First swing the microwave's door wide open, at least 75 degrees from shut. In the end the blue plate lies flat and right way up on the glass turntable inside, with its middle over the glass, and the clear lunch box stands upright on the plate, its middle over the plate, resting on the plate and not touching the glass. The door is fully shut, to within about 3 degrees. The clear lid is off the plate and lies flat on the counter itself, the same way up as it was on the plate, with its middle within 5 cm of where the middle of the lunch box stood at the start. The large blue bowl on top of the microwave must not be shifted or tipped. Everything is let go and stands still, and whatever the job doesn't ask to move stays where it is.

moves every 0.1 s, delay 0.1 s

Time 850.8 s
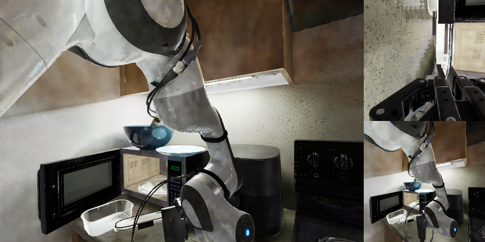C500 R484586411448532579485405529010e475462316

R506514508499500496490
R505512508500500496490
R505510508500500496490
R504510507500500496490
R504510507500500496490
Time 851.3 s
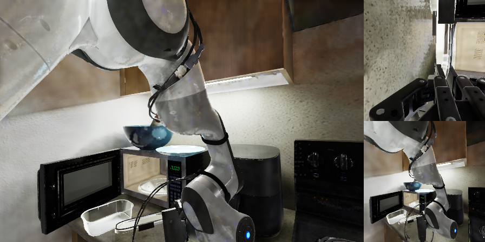C500 R485588411448532579484405529010e476463317

R503509506499500497490
R502507505
R502504503
R502501501
hold
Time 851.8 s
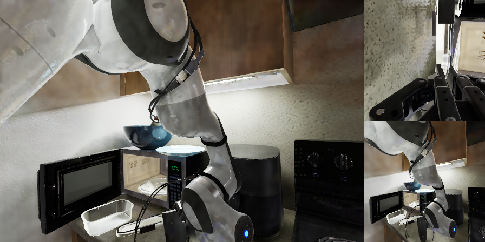C500 R485590413449534579482406529010e476464318

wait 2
R499498499
R499498500
R499498500
R499498499
R499498499
R499498499
R499498499
R499498499
R499498499
R499498499
R499498499
R499498499
R499504499497500498514
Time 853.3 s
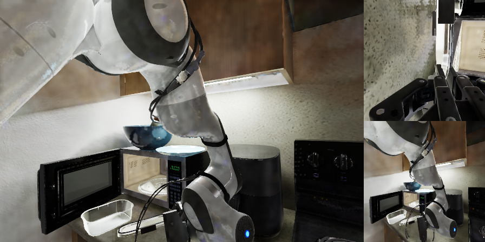C500 R486590413449535579482406529010e476465319

R499510499494500496511
R499515499490500493511
R498519499488500492500
R497520499487500492500
R497520498486500492500
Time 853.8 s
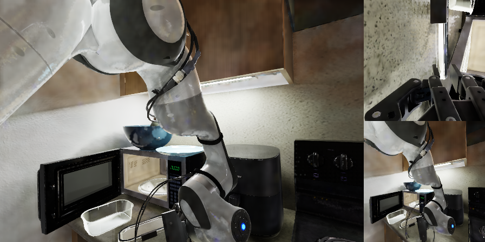C500 R486594413452543576476410536022e475464320

R498515497490500495500
R500510496493500497500
R511490481495499497500
R522474465495499497500
R520452466493496491500
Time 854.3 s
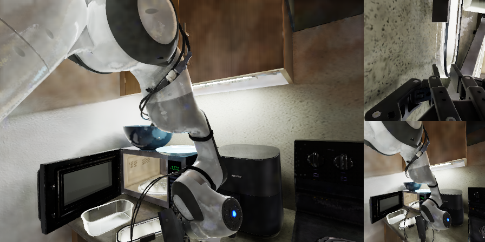C500 R486597413454552572471414543022e471462321

R512434474492493486500
R498435484493488482500
R489445489493485479500
R484459491494483478500
R484470490494482478500
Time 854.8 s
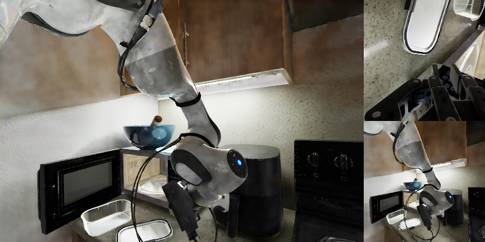C500 R491576407457563565451424542022e460448311

R488475490495482478500
R491475490495482477500
R492473491496482477500
R492472492496482477500
R492470493496481477500
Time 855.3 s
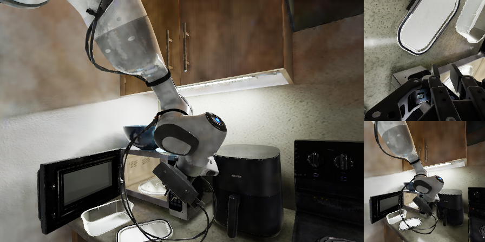C500 R485563406463578551422444528022e448440303

R492470494497481477500
R493470495497482477500
R493471495497482477500
R492471495497482477500
R492470496498482476500
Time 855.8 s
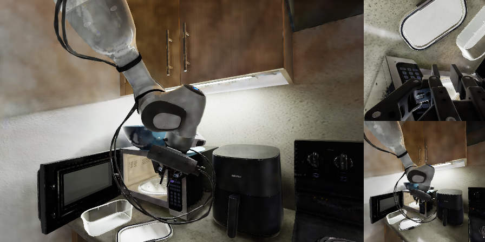C500 R481551405474588541406468508022e439436295

R495479497499487483500
R498489498499493489500
R502498498499497494500
R505503499499499496500
R505505500499500497500
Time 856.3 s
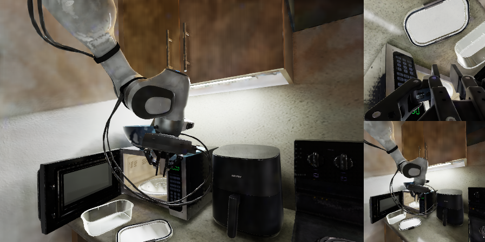C500 R479545404481591538402480498022e435434290

R505504501499500497500
R504503502
R503502502
R501502503
R501502502
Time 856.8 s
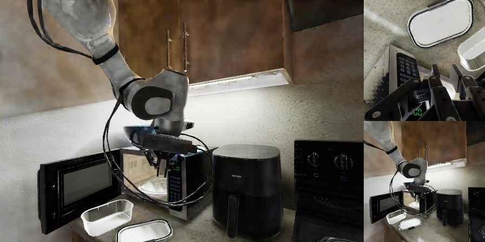C500 R480546404483591537401483498022e435434290

R501502502
R501501502
hold
R501499502
R501498502
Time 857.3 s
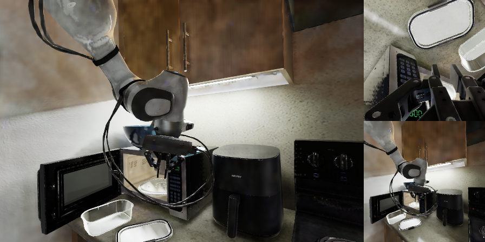C500 R480547404483591537401483498022e435434290

R501498502
R501499501
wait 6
Re500500499
R499500499499499499500e499500499
R498501498498498498500e499500499
R496502497496497496500e499500499
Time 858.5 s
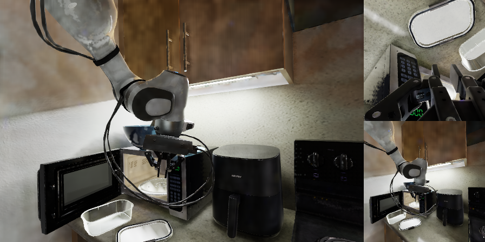C500 R480547404484592536401484497022e435434290

R494502496494497495500e498500499
R492502496493496493500e497500499
R490502496492495492500e497499499
R490502495492494490500e496499498
R491501495491494489500e496499497
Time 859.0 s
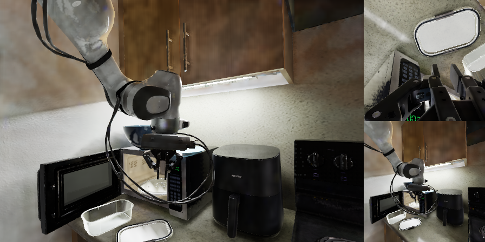C500 R480548402492596527400494493022e435434291

R492500494491494487500e496499497
R493499495491494486500e496499496
R493497495492494484500e495499495
R495495496493494483500e495499495
R497493497494493481500e495499494
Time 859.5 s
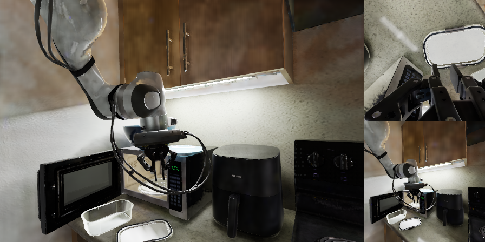C500 R479549402508598517402510485022e434434291

R499490498495493480500e495498493
R499487500496493479500e495498492
R499484502498493478500e495498491
R499482504500493478500e495498491
R498479507501492478500e495498491
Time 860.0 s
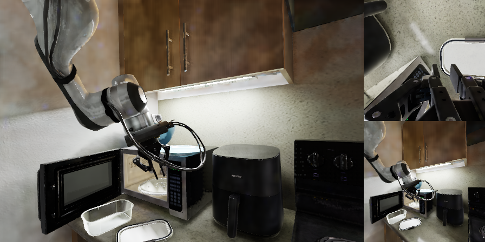C500 R479546404536592514412539474022e432434291

R497478509503492478500e495498490
R496476511504491478500e495498490
R494475513506491479500e495498490
R492474515507490480500e496498490
R490473516508490481500e496498490
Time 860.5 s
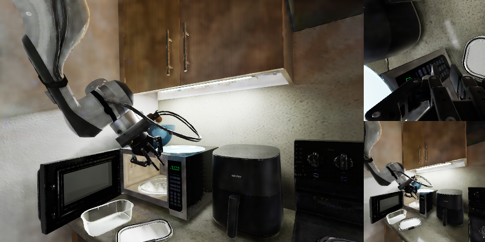C500 R478539411558577526430564467022e431434290

R488473516509490483500e497498490
R486474516509490484500e497498490
R485475515509490486500e497498490
R484476514509490488500e498498491
R483478513509490489500e498498491
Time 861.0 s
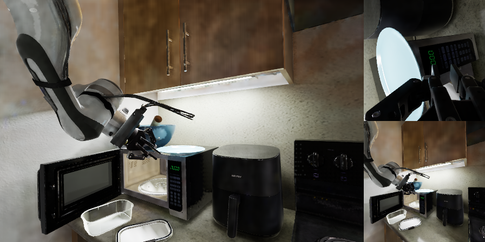C500 R474530419568560543450580467022e430434289

R484480511508491491500e498499491
R485483508507492492500e499499491
R487486505506494494500e499499492
R489488502504495495500e499499492
R491492499503497497500e499499492
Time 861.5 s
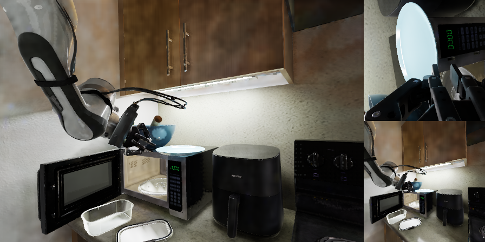C500 R470524425568549555462587470022e429434289

R494494497e500499492
R496496495
R497497494
R497497494
R497498494
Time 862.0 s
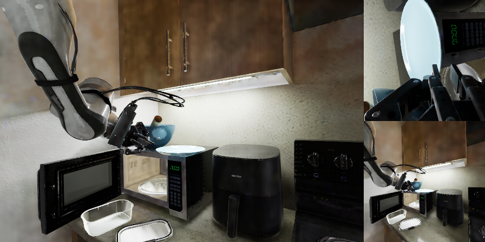C500 R469524425568547556464588470022e429434289

R497498494
R498500494
R499501494
R500501496
R500501498
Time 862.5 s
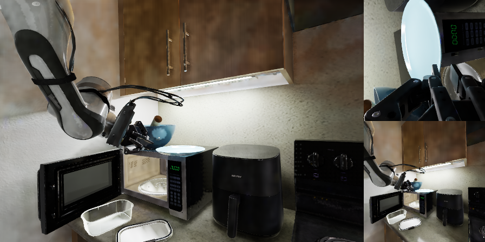C500 R468523424568547556464588470022e429433287

hold
hold
hold
hold
R509507511500500500514
R516513520500500500514
